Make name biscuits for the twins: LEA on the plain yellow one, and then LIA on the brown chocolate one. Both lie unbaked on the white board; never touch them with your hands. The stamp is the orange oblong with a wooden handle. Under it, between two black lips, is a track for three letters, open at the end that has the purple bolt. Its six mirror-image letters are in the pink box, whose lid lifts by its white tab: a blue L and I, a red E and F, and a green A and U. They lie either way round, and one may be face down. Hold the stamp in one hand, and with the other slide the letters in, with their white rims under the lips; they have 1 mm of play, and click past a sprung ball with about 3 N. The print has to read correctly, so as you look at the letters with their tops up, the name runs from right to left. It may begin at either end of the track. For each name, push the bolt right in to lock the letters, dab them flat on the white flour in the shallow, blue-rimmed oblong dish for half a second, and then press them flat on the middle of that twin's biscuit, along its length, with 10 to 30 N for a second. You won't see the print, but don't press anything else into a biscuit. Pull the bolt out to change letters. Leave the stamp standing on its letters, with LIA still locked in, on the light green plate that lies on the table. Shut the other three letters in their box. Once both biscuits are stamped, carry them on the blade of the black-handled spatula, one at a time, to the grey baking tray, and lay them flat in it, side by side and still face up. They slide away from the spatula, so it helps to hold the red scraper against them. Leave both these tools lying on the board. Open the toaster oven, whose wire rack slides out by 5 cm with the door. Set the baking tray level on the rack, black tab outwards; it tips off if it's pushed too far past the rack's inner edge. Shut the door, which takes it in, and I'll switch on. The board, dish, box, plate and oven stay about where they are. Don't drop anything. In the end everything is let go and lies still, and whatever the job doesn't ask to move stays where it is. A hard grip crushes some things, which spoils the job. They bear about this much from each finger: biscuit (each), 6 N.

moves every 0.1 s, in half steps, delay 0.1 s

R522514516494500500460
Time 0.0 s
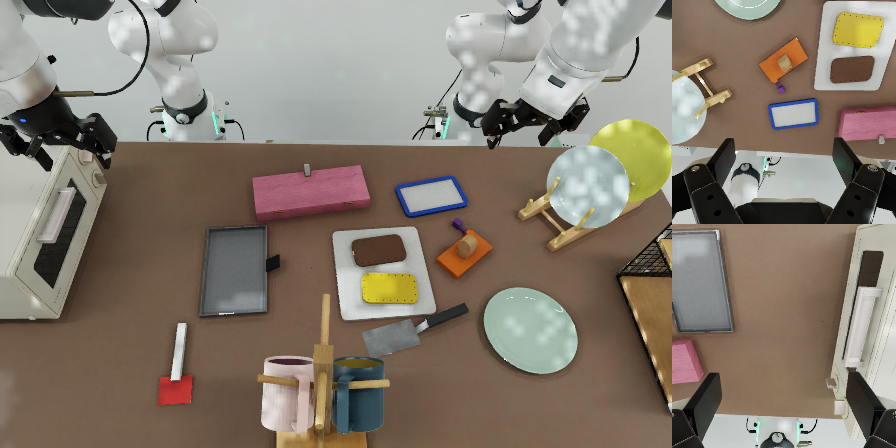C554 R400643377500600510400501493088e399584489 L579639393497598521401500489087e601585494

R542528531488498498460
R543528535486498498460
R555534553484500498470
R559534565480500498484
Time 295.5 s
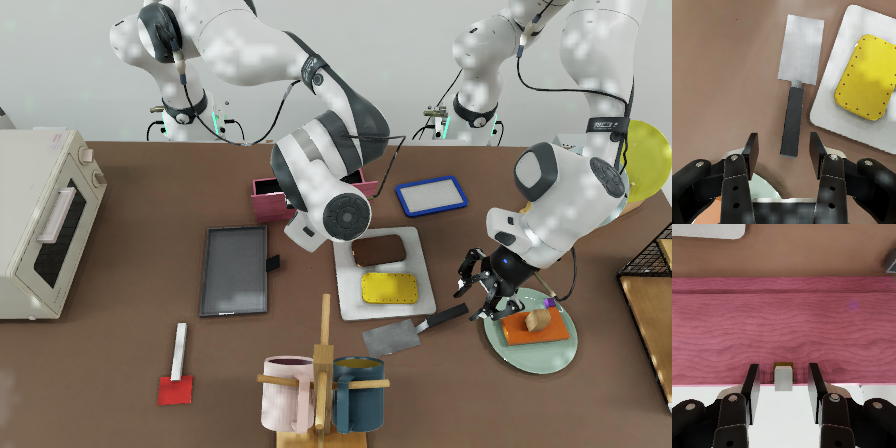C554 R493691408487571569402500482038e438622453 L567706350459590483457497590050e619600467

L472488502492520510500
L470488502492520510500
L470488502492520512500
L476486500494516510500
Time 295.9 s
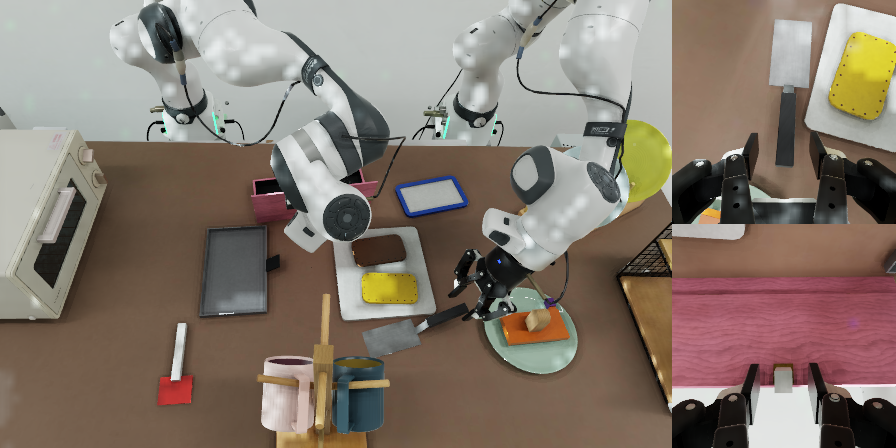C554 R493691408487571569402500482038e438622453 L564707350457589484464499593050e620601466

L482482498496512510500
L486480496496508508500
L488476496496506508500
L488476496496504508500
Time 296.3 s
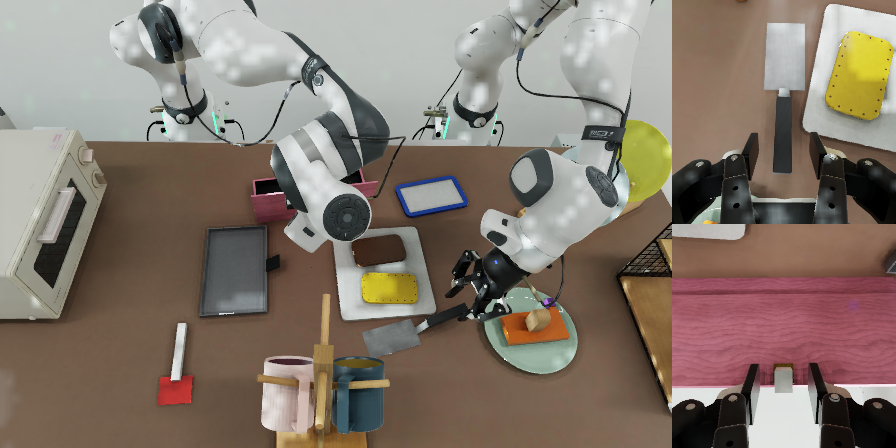C554 R493691408487571569402500482038e438622453 L563708350455588485468500595050e621602465

L488476498498504508500
L492480498498504506500
L496488500
L498494502
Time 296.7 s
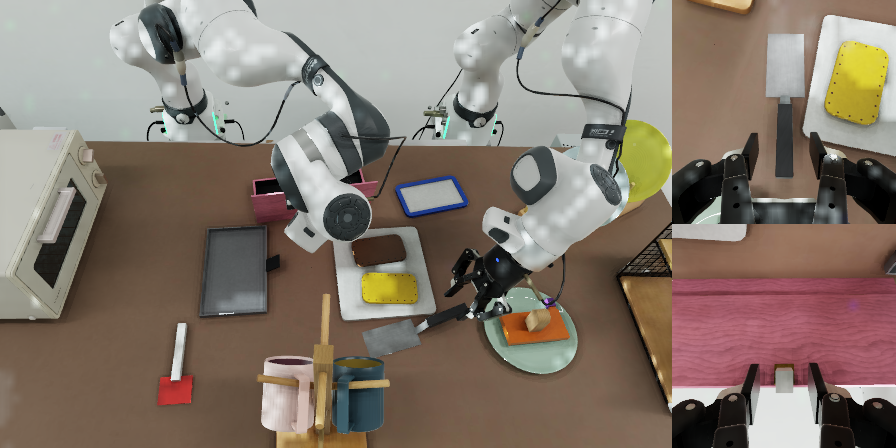C554 R493692408487571569402500482038e438622453 L562705349453587484469501595050e621601465

L498500504
L498502506
L498502504
hold
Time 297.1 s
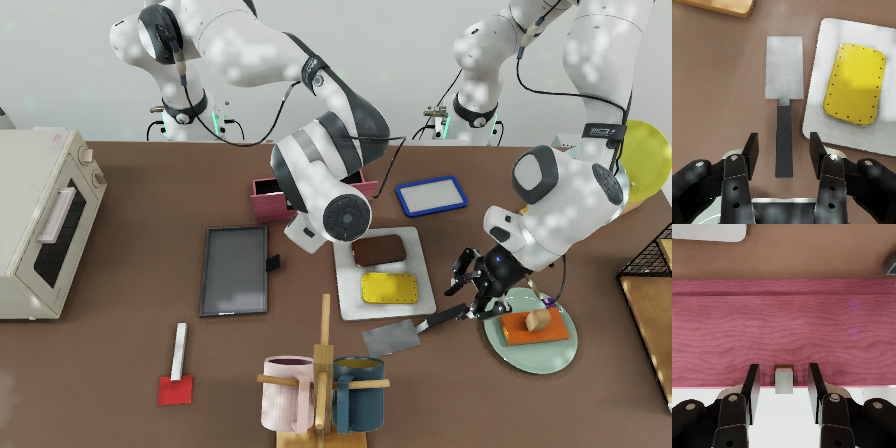C554 R493692408487571569402500482038e438622453 L562705350452586484470501595050e621601466

hold
hold
R500498502502500500462
R500500502502500500462
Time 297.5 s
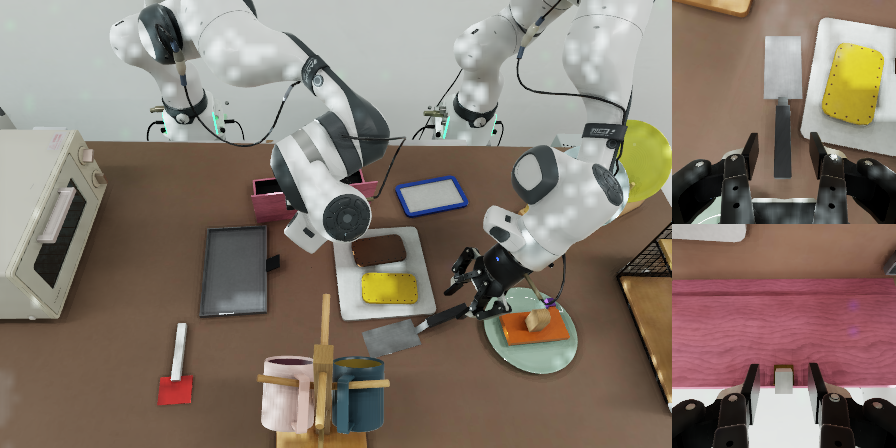C554 R493692408487571569402500482037e438622453 L562705350452586485470500595050e621601466

R500500502502500500464
R500500502502500500479
R500500502502500500487
R500500502502500500487
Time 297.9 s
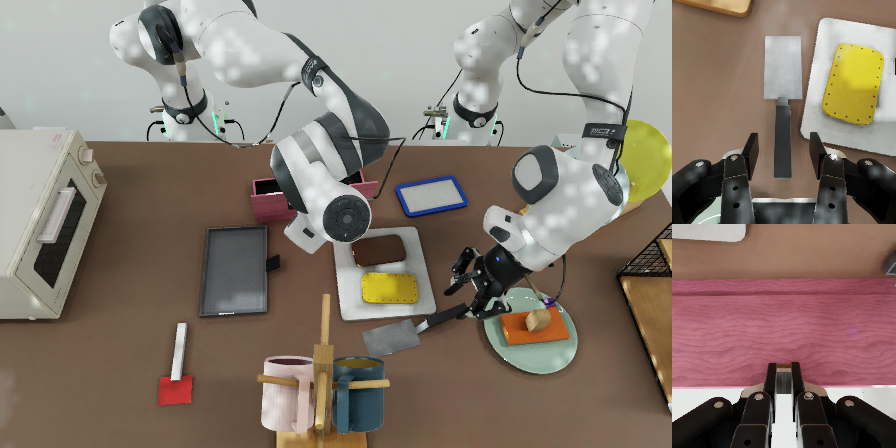C554 R493692408487571569402500482013e438623453 L562705350452586485470500595050e621601466

R500500502502500500487
hold
hold
hold
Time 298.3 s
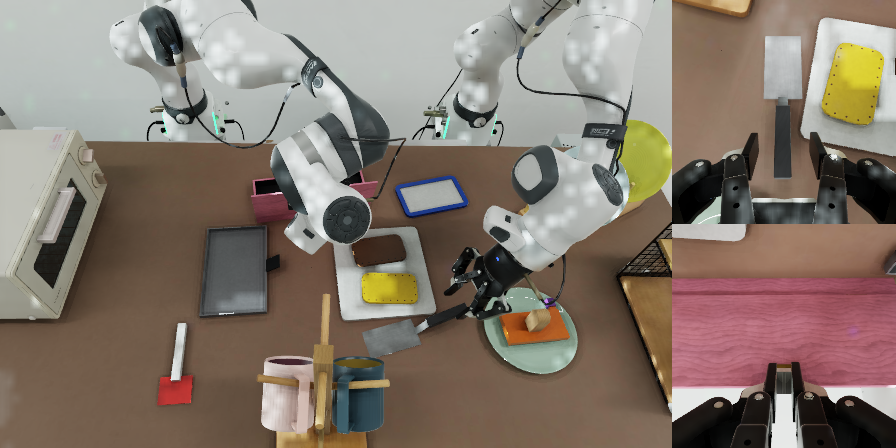C554 R493692408487571570402500482013e438623453 L562705350452586485470500595050e621601466

hold
R498496514490500498490
R496494524478500496490
R493492540462500493490
R489488556448500491490
R479488574440498491490
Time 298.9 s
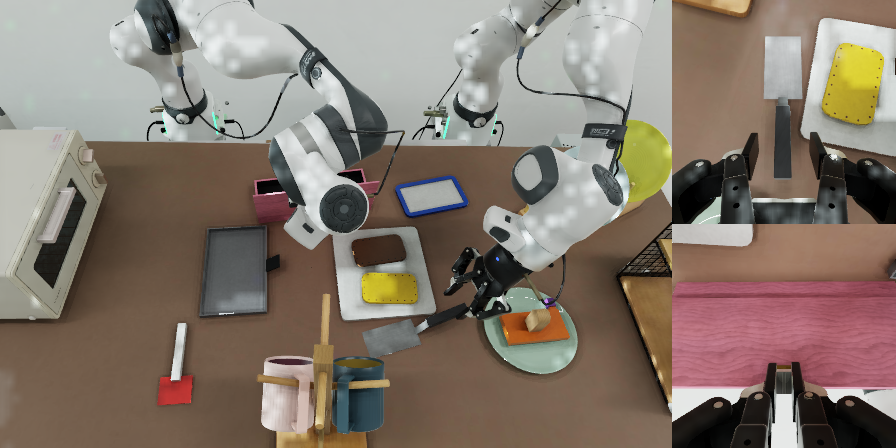C554 R495691408491576565401501484013e436616457 L562705350452586485470500595050e621601466

R469490586438496493490
R457496591438498493490
R447502589438498493490
R443508585440498493490
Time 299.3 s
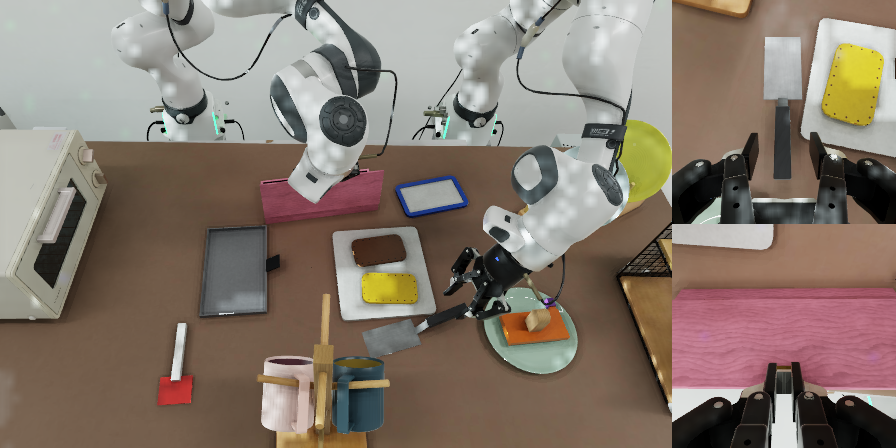C554 R497689415495591541401502483013e428596476 L561705350452586485470500595050e621601466

R443512583440498493490
R445518581440498493490
R445522577440498493490
R447526573442496493490
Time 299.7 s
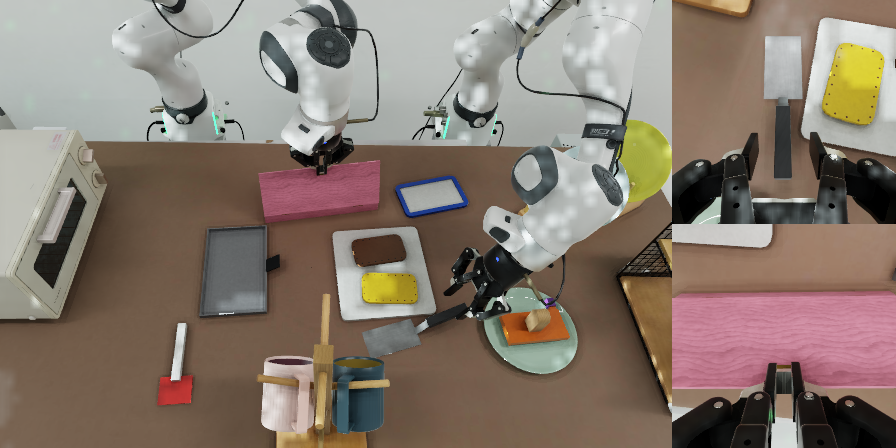C554 R495690424499599514401501484013e415585494 L562705350452586485470500595050e621601465

R447528567444496493490
R449530561446496493490
R449530557448496491490
R449532551452496493490
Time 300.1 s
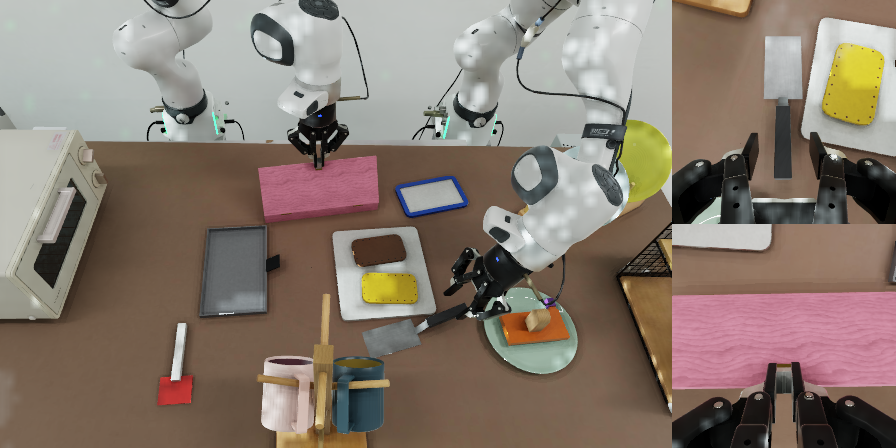C554 R494693432503599484401500484013e405582508 L562705350452586485470500595050e621602465

R451532547456496493490
R453530541460496493490
R455528533462494493490
R458524527464494493490
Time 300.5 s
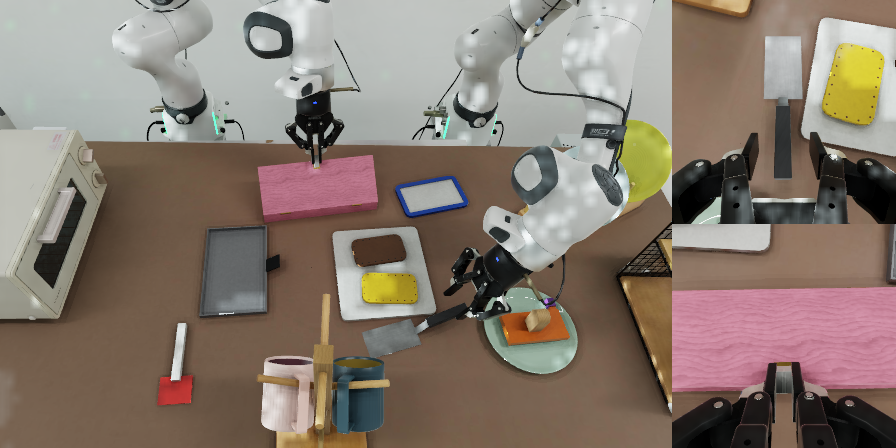C554 R492697438506594467401500484013e400581514 L562705350452586485470500595050e621602465

R458522525464496495490
R460522521466496495490
R462520519468496495490
R464518517470494496490
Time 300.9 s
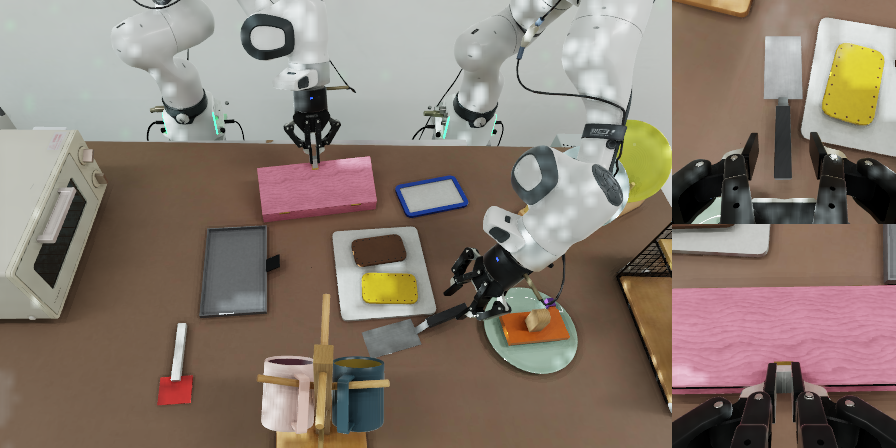C554 R491701441508587451401500484013e401582519 L562705350452586485470500595050e621602465

R464518517472494496490
R464516515472494496490
R464516515474496496490
R466514513476496496490
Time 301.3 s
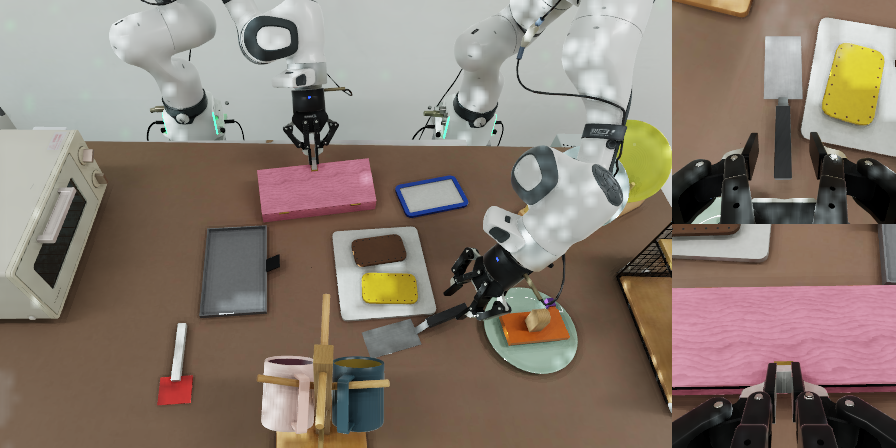C554 R491704443510581442401500484013e403582522 L562705350452586485470500595050e621602465

R466514513476494498490
R468512511478494498490
R470512512478494498490
R470510510480494498490
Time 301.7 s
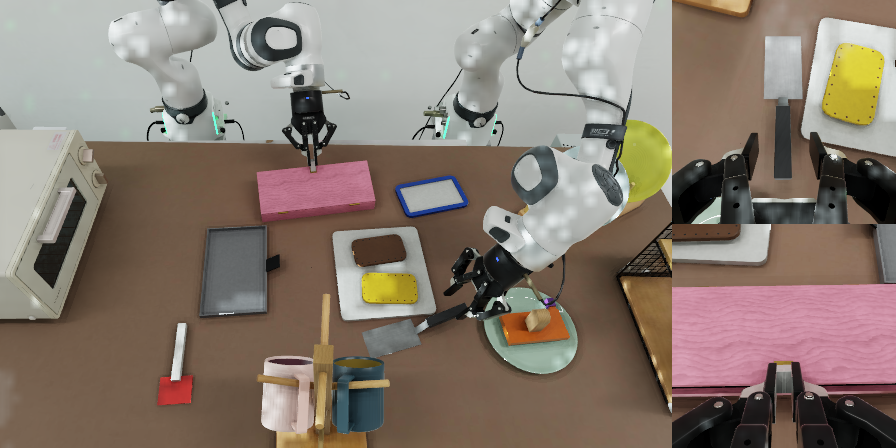C554 R490707444511575434401500484013e406583525 L562705350452586485470500595050e621602465

R470510510478496498490
R472510508478496498490
R472510508478496498490
R476510508480496500490
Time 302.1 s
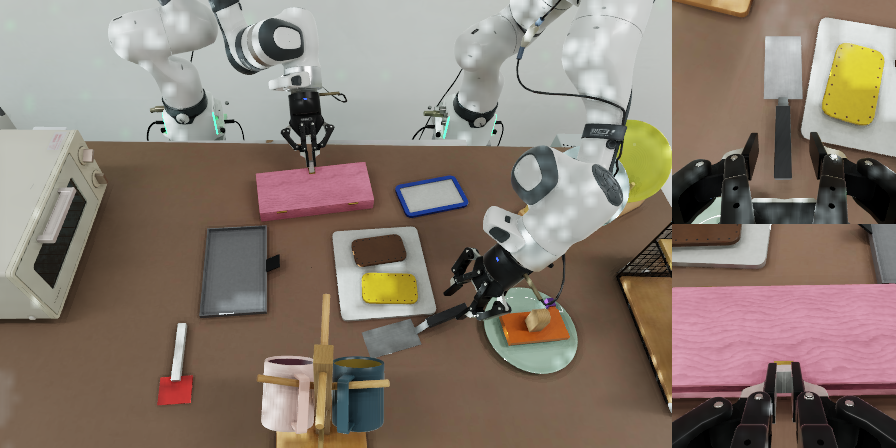C554 R489709445512568428401501484013e408583526 L562705350452586485470500595050e621602465

R478512506480496500490
R482508504486494500490
R482508502490494502490
R482506500496494502490
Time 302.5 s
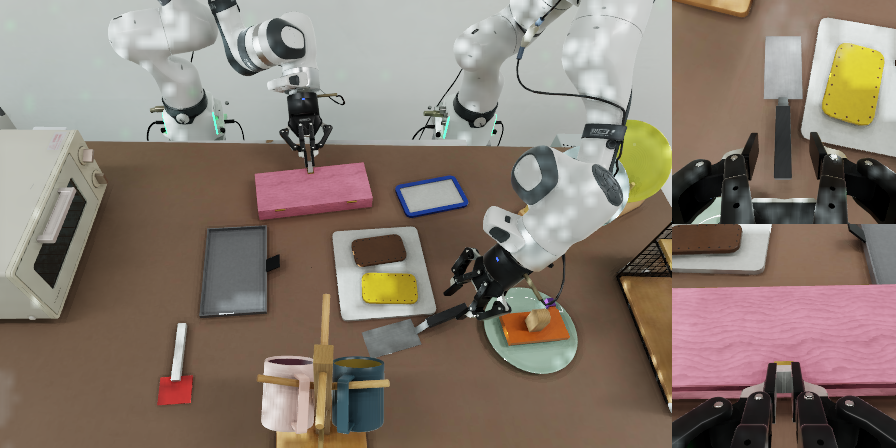C554 R488710446513562423401501484013e410583527 L562705350452586485470500595050e621602465

R484504498496496502490
R484502500496496502490
R484502500496494502490
R484502500496496502490
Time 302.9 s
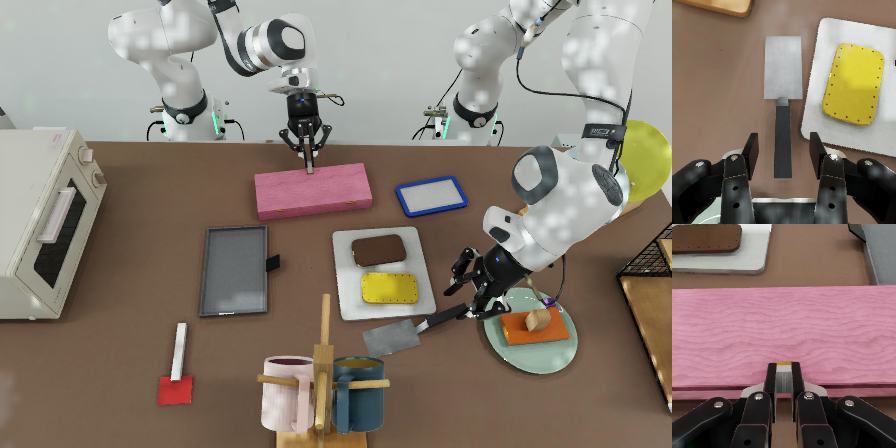C554 R488710446514562423401501483013e410583527 L562705350452586485470500595050e621602465

R486500500
R490498500
R490496500
R490496500
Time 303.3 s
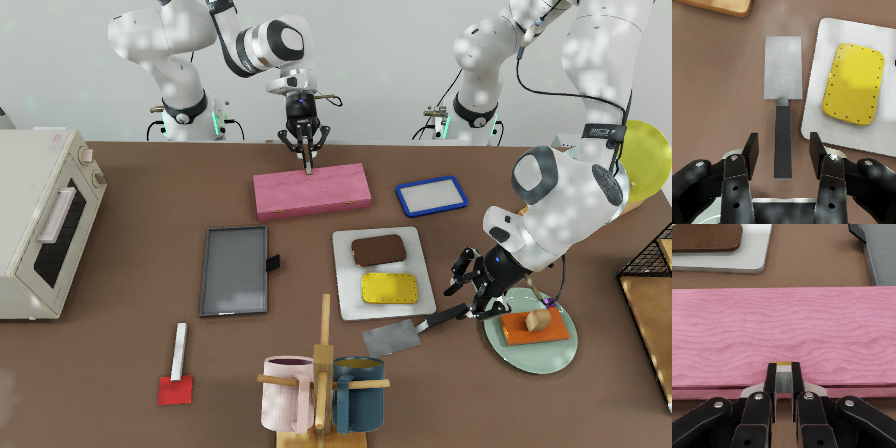C554 R487711446514561422402501482013e410583527 L562705350452586485470500595050e621602465

R492496500
R496496500
R500496500
R504496502
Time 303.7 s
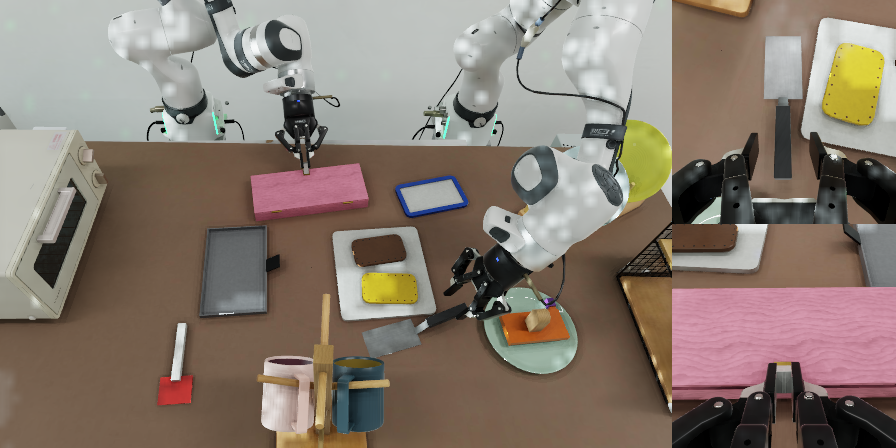C554 R485711446514561422402500482013e409584528 L562705350452586485470500595050e621602465

R506496500
R506498500
R506498500
R506498500
R506498500
R506498500
R506498500
R506498500
R506498500
R506498500
R506498500500500500529
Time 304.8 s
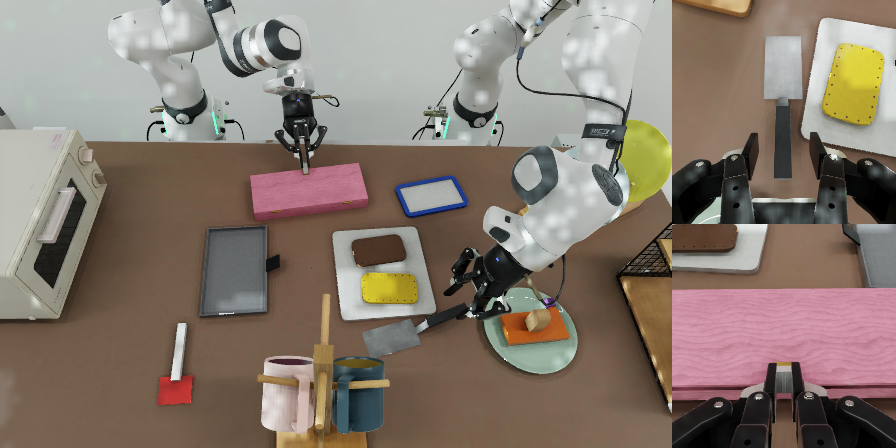C554 R485711446514561422402500482013e409584529 L562705350452586485470500595050e621602465

R506498500500500500529
R504500500500500500529
R500502502502500502519
R494506502502500502507
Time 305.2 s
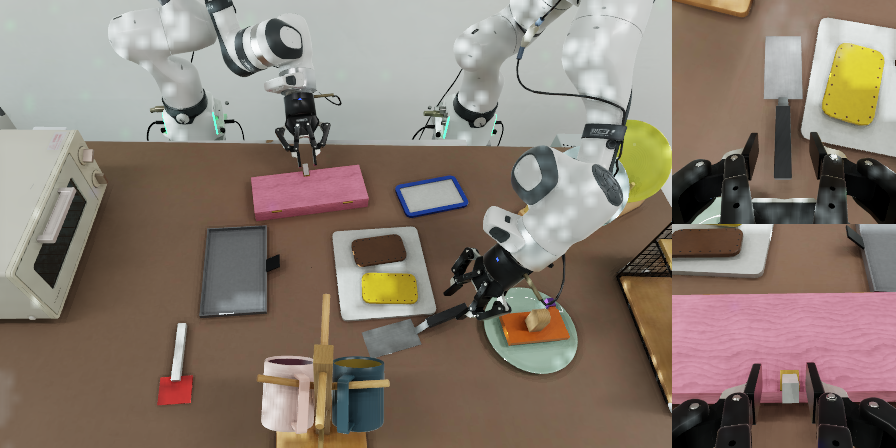C554 R487709446515560422402501482038e409584529 L562705350452586485470500595050e621602465

R492508502
R492508502
R492508502
R492508502
R492508502
R494506502
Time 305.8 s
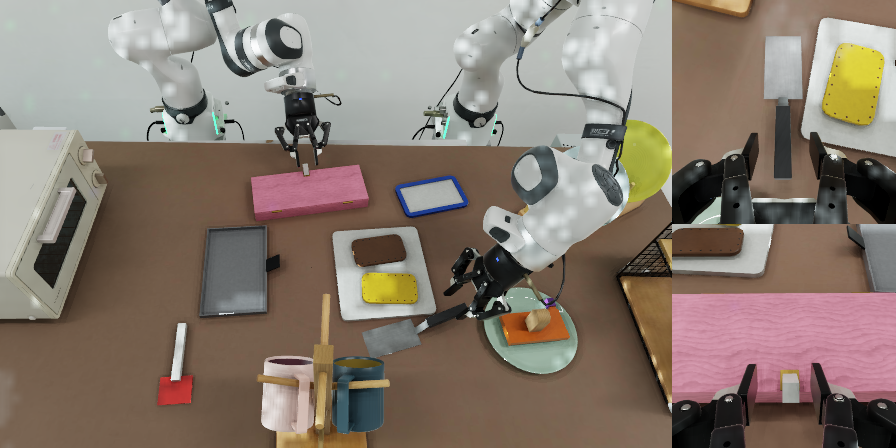C554 R486710446515560422402500481042e409584529 L562705350452586485470500595050e621602465

R496504502
R496472510
R496442520
R492404512506500500500
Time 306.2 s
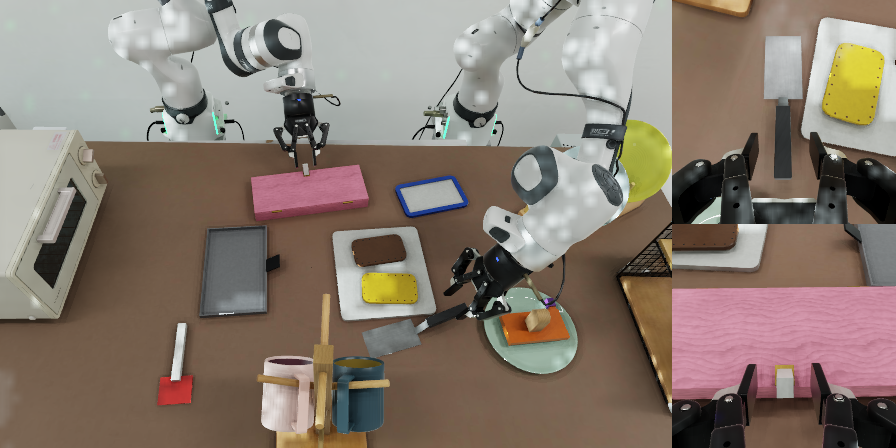C554 R486710447512564424401499483042e406584530 L562705350452587485470500595050e621602465

R486374500510498500500
R478386470522498500500
R471414446532498501500
R475458456526500500500
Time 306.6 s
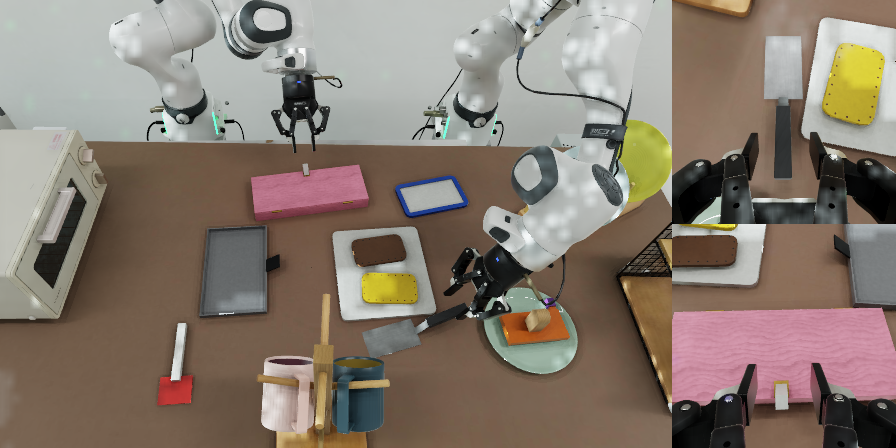C554 R484693443511572431401500484042e394585535 L562705350452587485470500595050e621602465

R475486448532502503500
R481494444538502507500
R493496456532500507500
R493494444536502511500
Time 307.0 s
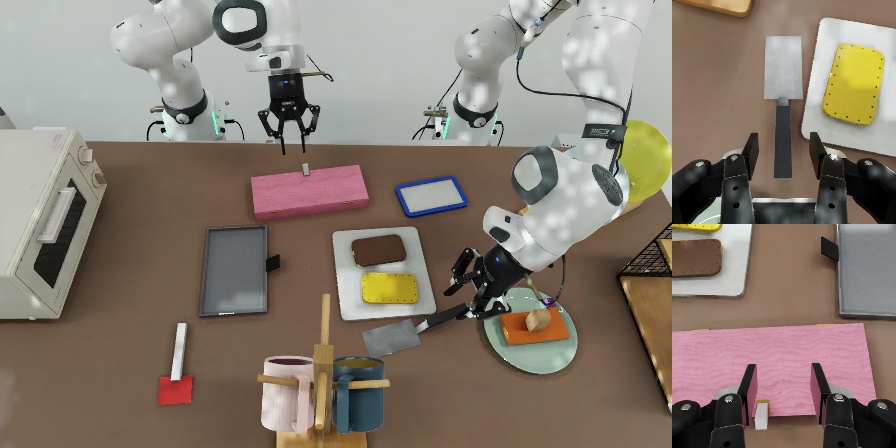C554 R479689435512581442401503485042e387584532 L562705350452587485470500595050e621602465

R493498438542504513500
R497502452534502513500
R497498440538502513500
R493500436542502515500
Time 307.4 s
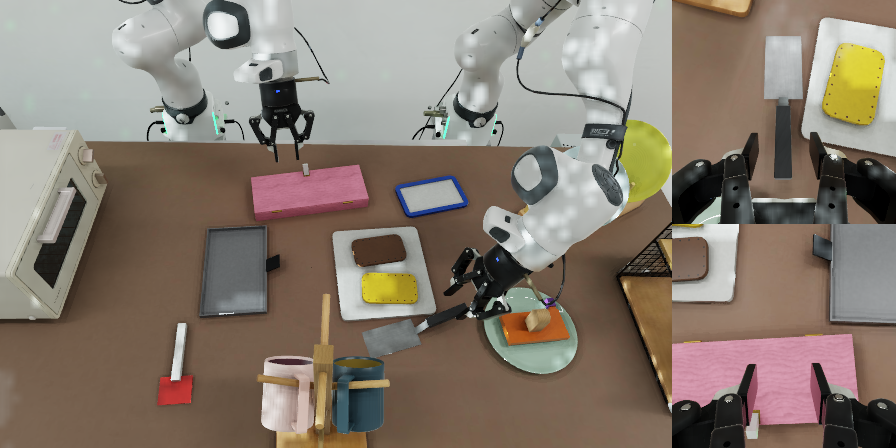C554 R477686427510590457401505486042e386583523 L562705350452587485470500595050e621602465

R495502450536502515500
R493500438536502515500
R491502432538502515500
R491504438536502515500
